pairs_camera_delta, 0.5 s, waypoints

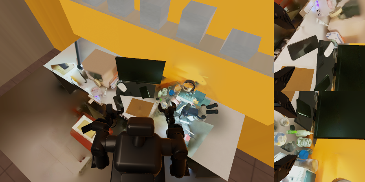R 273 103 1374, -9 -64 77, 100 -9 4, 108. L -196 164 1377, 8 -27 96, 100 -1 -9, 108. Camera 1334, -1 -53 -85

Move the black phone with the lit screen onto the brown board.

L: position x=+3 y=-33 z=+25 rotation rx=-17.8 ry=-2.4 rz=-7.2
